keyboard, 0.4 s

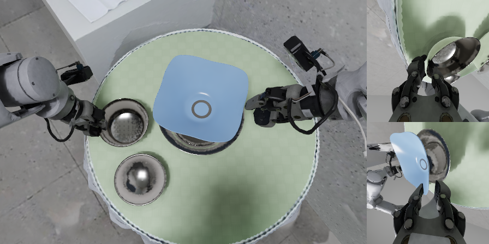R 144 541 228, -66 72 19, 70 69 -20, 28. L -205 679 240, 31 95 2, 95 -31 6, 4. Camera 715, 0 94 34, 100 0 0

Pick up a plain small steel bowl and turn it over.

R> d1 r3 L> a3 r18 x4
